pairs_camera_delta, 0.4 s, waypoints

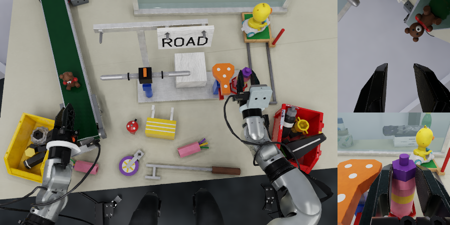R 209 -104 747, -6 -96 28, 100 -5 1, 25. L -256 -7 692, -4 -90 43, -70 33 63, 28. Camera 821, 0 -28 -96

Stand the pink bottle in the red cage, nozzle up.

R: position x=+1 y=+5 z=+19 rotation rx=-0.3 ry=-0.5 rz=+0.2 grip=-11 | L: position x=+0 y=+0 z=+0 rotation rx=+0.1 ry=+0.1 rz=-0.1 grip=-1
